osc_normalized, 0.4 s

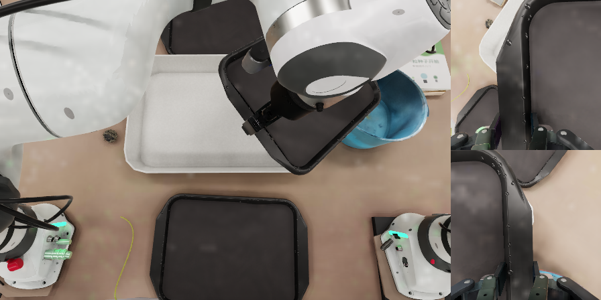R 475 -329 207, -1 38 -92, 66 -69 -29, 37. L 217 -51 321, -1 40 -92, 65 -69 -31, 37. Camera 1 3 860, 28 1 -96, 2 -100 0

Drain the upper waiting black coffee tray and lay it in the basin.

[-0.004, 0.037, -0.038, -0.197, 0.003, -0.014, 1.00, 0.005, 0.112, -0.254, -0.197, -0.001, -0.006, 1.00]
